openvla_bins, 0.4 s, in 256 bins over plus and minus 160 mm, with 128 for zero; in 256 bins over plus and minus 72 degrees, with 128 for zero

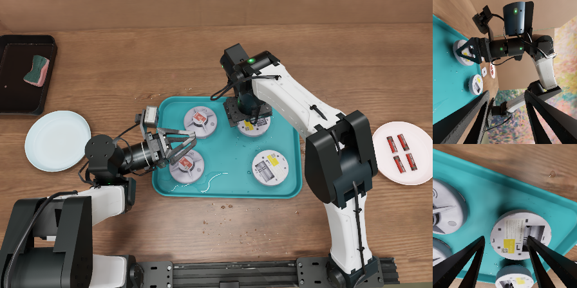R 80 -71 823, 1 32 95, 96 -28 8, 67. L -56 -10 662, 95 -31 10, 3 -21 -98, 55. Camera 809, -1 -33 -94

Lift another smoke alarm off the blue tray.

128 128 128 128 127 128 30 128 128 128 128 128 128 150
